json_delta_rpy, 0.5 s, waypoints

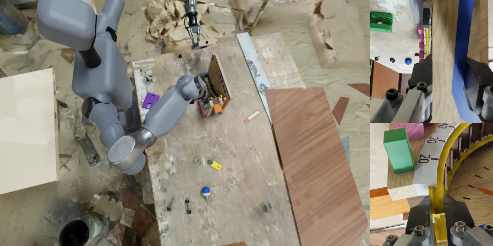R 563 -137 219, 48 17 -86, -16 98 10, 13. L 525 270 170, 11 -82 -56, 99 16 -5, 25. Camera 379 -507 1088, 3 26 -96, 100 -8 1

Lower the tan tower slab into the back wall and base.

{"right": {"position": {"x": -0.1, "y": -0.1, "z": -0.2}, "rotation": {"roll": 0.1, "pitch": -0.1, "yaw": -0.1}, "grip": 0.00}, "left": {"position": {"x": -26.0, "y": -59.9, "z": 17.3}, "rotation": {"roll": -21.4, "pitch": -6.3, "yaw": 1.6}, "grip": 0.00}}
